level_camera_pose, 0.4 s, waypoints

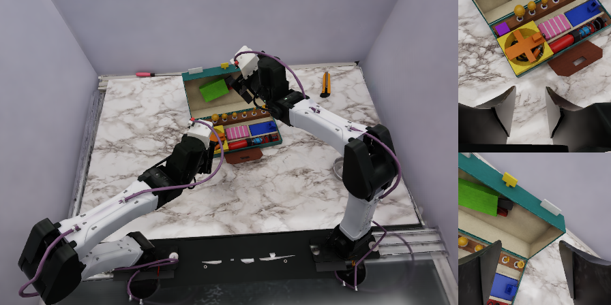R 67 666 642, -37 33 87, 73 -48 49, 84. L -91 741 402, 25 51 82, 96 0 -29, 42. Camera 890, -1 88 48, 100 2 0
R517667410463533587573452549084 L477685350525551582596500471042

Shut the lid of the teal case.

R519672431477537590597498525085
